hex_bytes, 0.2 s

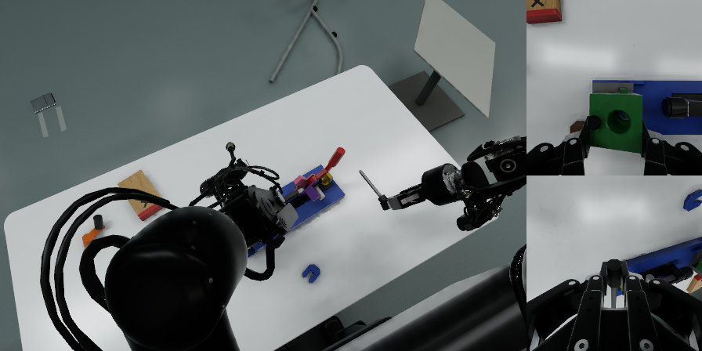R 287 746 301, -49 87 7, -78 -40 -47, 18. L -59 721 241, -16 95 25, 84 0 54, 49. Camera 847, 0 89 45, 100 0 0

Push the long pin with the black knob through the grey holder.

8388C383F7977FE806FFF800800800800800800EBD
